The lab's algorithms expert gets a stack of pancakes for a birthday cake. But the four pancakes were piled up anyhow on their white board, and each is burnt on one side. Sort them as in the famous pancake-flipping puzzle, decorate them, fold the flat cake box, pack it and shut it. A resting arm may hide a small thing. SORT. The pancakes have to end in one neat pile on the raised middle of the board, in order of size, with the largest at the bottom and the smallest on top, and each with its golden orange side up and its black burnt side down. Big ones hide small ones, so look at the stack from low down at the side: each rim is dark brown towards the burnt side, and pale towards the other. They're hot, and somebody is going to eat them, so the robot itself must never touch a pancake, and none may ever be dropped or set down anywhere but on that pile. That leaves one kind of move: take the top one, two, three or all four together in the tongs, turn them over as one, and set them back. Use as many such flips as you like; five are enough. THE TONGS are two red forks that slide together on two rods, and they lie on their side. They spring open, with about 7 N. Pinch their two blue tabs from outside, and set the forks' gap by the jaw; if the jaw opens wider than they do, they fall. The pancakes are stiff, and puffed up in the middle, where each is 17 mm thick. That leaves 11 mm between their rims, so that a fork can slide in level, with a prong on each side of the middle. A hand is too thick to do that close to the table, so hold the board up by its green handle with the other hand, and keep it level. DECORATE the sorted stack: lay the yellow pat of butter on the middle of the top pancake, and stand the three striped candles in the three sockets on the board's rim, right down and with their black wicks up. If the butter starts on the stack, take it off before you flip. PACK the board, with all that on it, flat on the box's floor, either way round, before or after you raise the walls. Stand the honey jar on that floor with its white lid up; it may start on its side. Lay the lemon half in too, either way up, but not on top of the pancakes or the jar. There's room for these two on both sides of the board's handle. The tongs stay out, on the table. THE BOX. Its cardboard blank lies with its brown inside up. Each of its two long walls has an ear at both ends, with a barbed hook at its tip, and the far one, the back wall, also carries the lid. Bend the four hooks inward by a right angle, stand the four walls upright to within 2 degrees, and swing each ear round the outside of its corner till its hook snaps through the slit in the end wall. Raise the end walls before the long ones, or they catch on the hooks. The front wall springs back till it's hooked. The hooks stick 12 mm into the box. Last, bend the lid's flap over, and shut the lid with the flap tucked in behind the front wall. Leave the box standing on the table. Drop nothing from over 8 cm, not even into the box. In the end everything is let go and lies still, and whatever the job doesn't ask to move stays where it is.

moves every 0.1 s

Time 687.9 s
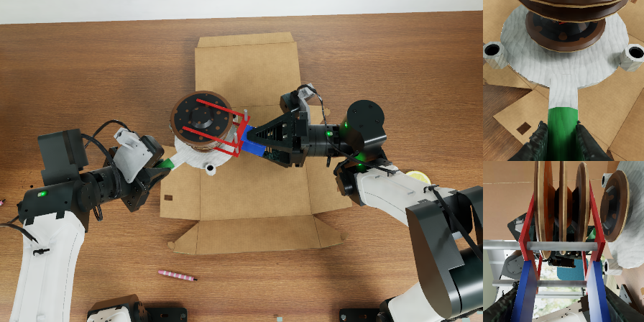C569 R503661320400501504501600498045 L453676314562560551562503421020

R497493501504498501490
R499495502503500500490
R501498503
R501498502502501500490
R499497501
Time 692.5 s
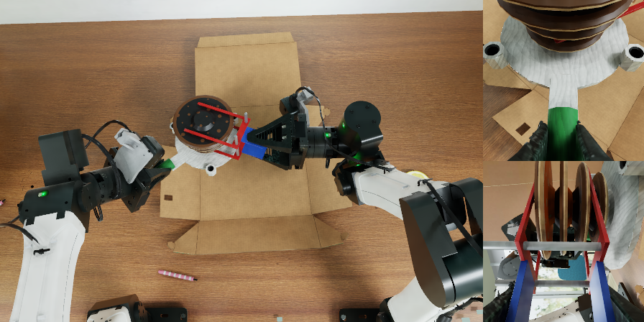C569 R503665321400502504502600494052 L453676314562559551561503421020

hold
hold
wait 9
L493499502500497500490
L486499503500494500490
L478499504500491500490
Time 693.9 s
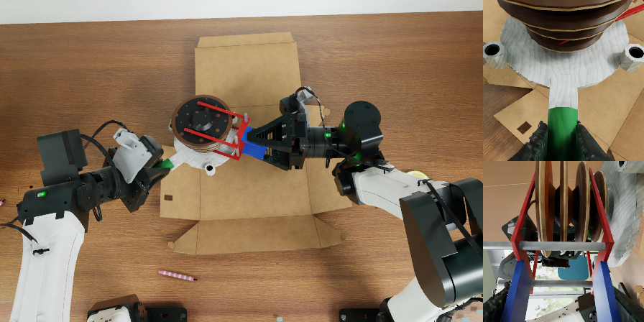C569 R503665321400502504502600494054 L451676314561559552563503422020

L472500505500489500490
L470499505500488500490
L471499504500489500490
L478499503501492500490
L480499502501492500490
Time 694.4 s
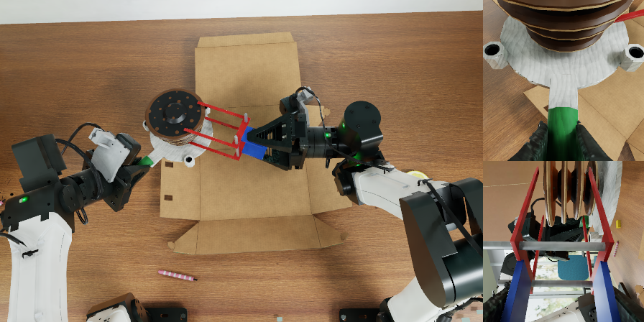C569 R503665321400502504502600494054 L442676315554560559573502431020

L482499502501493500490
L482499501501493500490
L484499501501494500490
L486498501501495500490
L487498501501495500490
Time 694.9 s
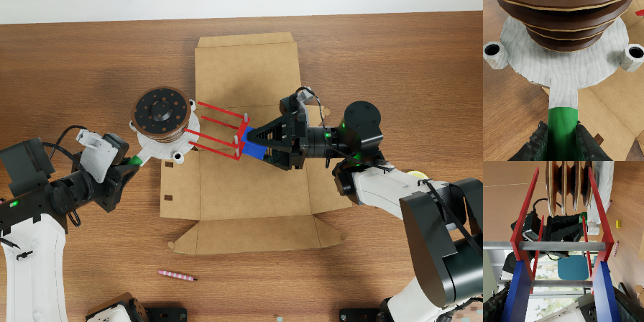C569 R503665321400502504502600494054 L437676315550560563577502437020

L487498501501495500490
L488498501501496500490
L491498501501497500490
L494498501
L497498501
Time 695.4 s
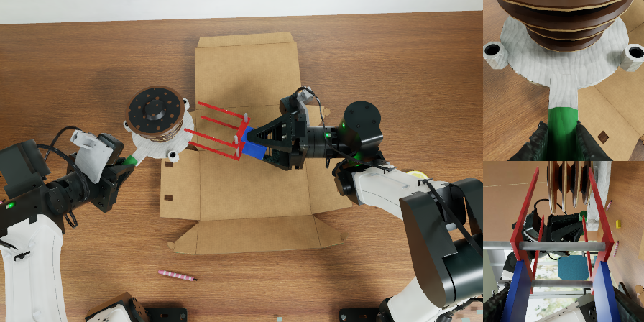C569 R503665321400502504502600494054 L435677315548560564579502439020

L498498501
L498498501
L498498501
L497498501
L497498501
L497497501
L497497501
L497497501
L497497501
L496497501
L496497501
L497497501
L498497501
L498497501
R498502498499499500519 L495492503503499501490
R495505497498498500519 L493488504504498502490
R494506496498498499508 L492485504505498502490
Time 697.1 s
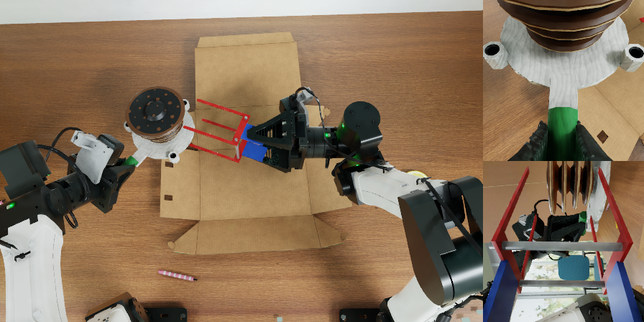C569 R503666321400502504502600493073 L435677315548560564579502439020

R496505497 L492485505505498502490
R496502497 L493485505505498502490
R496500497 L494485505505499502490
R497500498 L495487504504499502490
R498500498 L497490503503499501490
R499500499501500500500 L498493503
R500500500 L499495502502500500490
R500500501 L499497501
L499497501
L499497501
L499497501
L498497501
L498497501
L499497501
L500497501
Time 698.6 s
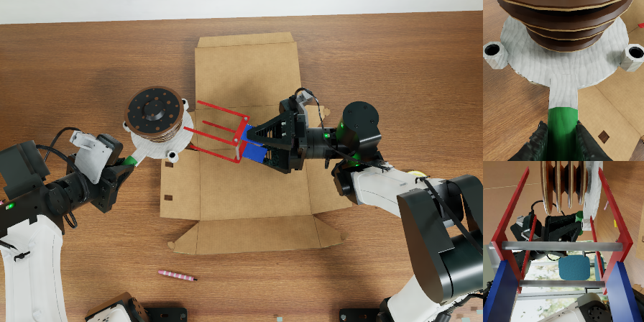C569 R503667321400503504502600492073 L435677315548560564579502439020

L499497501
L499497501
L499497501
L499497501
L499497501
L499497501
L499498501
L499498500
R498496498501499500500 L500496500
R497493496502499501500 L500495500
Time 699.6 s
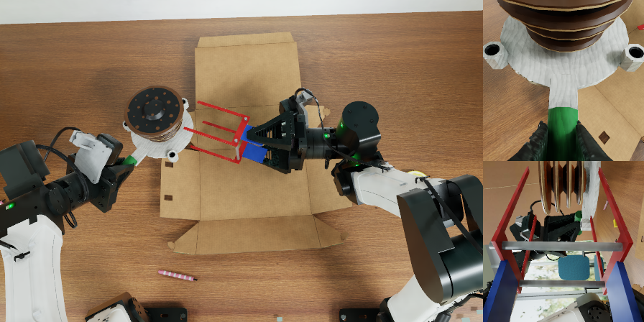C569 R503667321400503504503600492073 L435677315548559565579502439020

R496490494503498501500 L499494500502500501490
R496490494503498501500 L499494500
R496490494503498501500 L499494500
R497490495503499501500 L499495500
R499493497 L499496500
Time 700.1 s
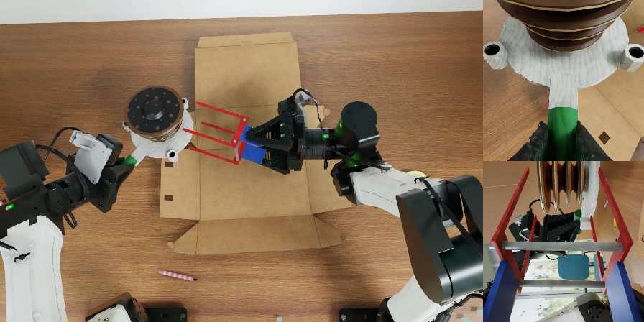C569 R502667320400503504503600492073 L435676315548559565579503439020

R500495499502500501500 L499498500501500500490
R501497500501500500500 L499499501
R501499501 L499500501500500500490
R501498501
R500497500
R500497500
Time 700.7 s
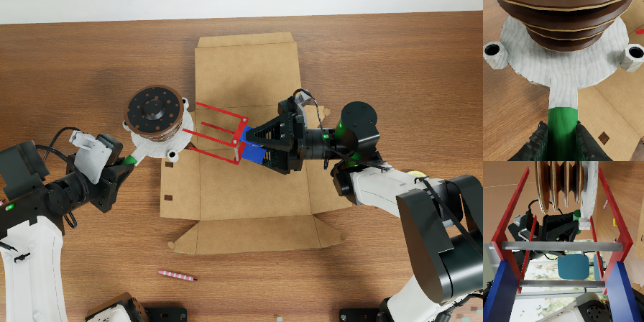C569 R502667320400503504503600492073 L435676315548559565579503439020

R500497500
R500497500
R500497500
R500497500
R500497500
R500497500
R500497500
R500498499
R500498499
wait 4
R500494499501500501500
R501490498503500501500
R501490498
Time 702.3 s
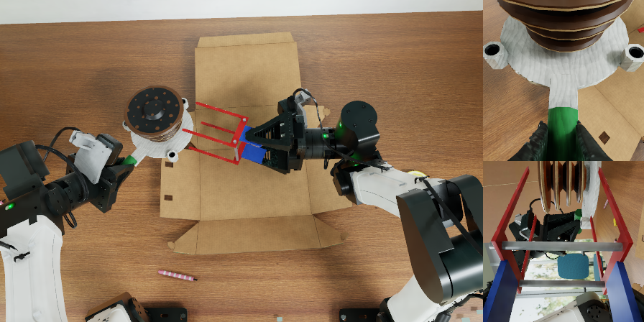C569 R502667320400503503503600493073 L435676315548559565579503439020

R501491498
R500495499501500501500
R500499500500500500500
R500502501
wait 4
L505499500500502500490
L510499500500504500490
L518499499500507500490
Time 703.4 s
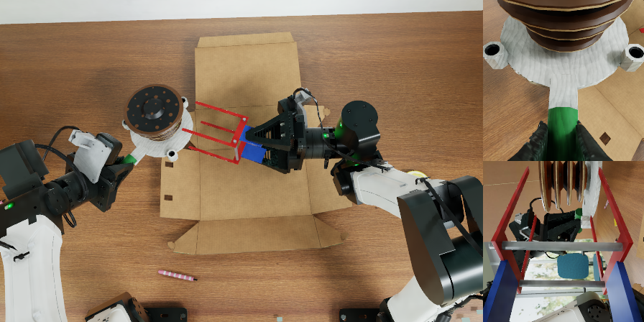C569 R502666320400503503502600493073 L435676315548559565579503438020

L525500498499509500490
L530500497499511500490
L529500497499511500490
L521501497499508500490
L518501497499506500490
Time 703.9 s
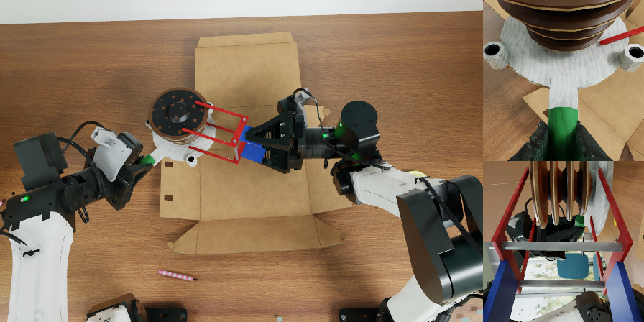C569 R502666320400503503502600494073 L444676315556559559571504429020

L517501496499506500490
L517501496499506500490
L515501496499505500490
L511501497499504500490
L511501497499504500490
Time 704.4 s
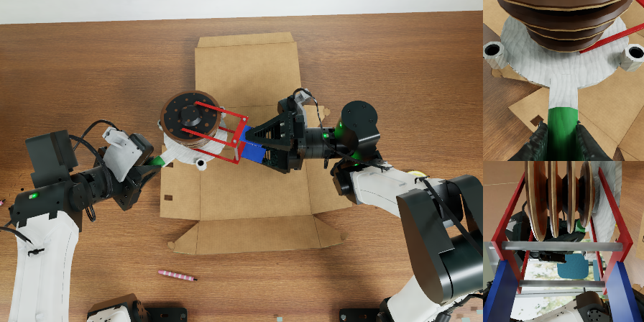C569 R502666320400503503502600494073 L448676315559559555566504425020

L512501496499504500490
L513501496499505500490
L511501496499504500490
L508501497
L506501497
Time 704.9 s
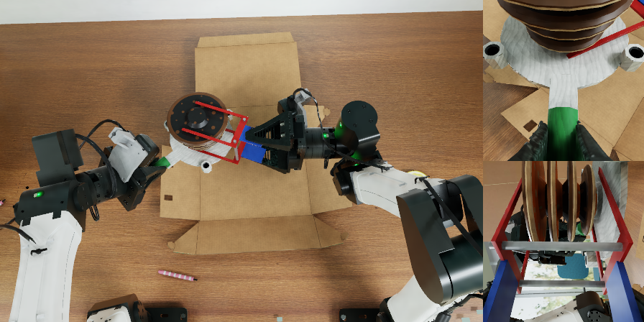C569 R502666320400503503502600494073 L451676315561559553563504423020

L506501497
L506501497
L505501497
L505501497
L505501498
L505501498
L505501497
L505501497
L505501498
L505501498
L505501497
L505501497
L505501498
L505501498
L505501497
L505501497
L505501498
R500500500500500500493 L505501497
R500500500500500500493 L505501498
R500499500500500500486 L505501498
R500500500500500500486 L505501497
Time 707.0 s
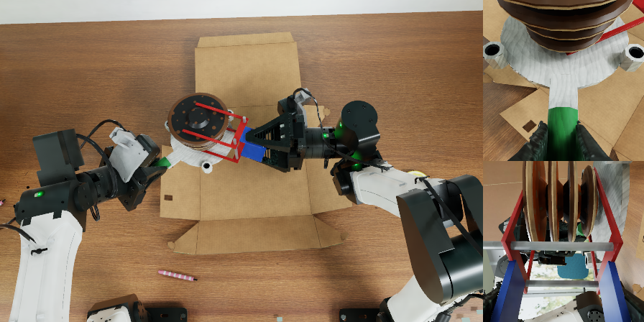C569 R502666321400503503502600494062 L451676315561559553563504423020

R500500500500500500486 L504501498
R500500500500500500486 L504501498
R500500500500500500493 L505501498
R500500500500500500493 L505501498
R500500500500500500493 L504501497
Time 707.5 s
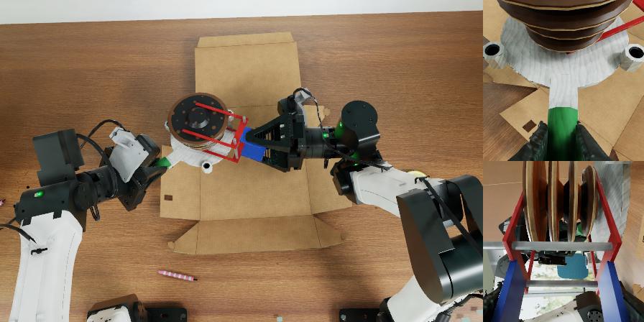C569 R502666321400503503502600494062 L451676315561559553563504423020

L504501497
R500482501502501501490 L504501498
R500463502505502501490 L505501498
R505463499504509501490 L505501498
R511466495507515501490 L504501497
R512477493506521501490 L504501497
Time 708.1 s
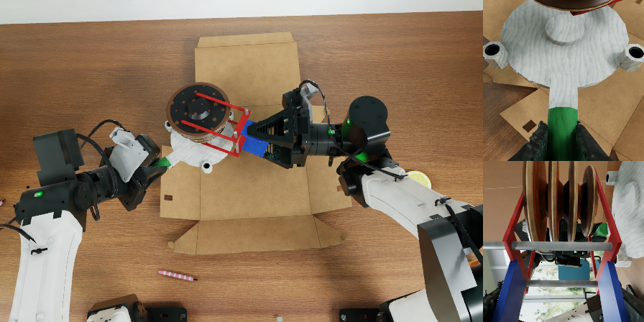C569 R504657319400502509502600496062 L451676315561559553563504422020

R512489494502523500490 L505501498
R512491498501525499490 L504501498
R513490501502526499490 L504501497
R509492501525519494490 L504501497
R505497503546512487490 L504501498
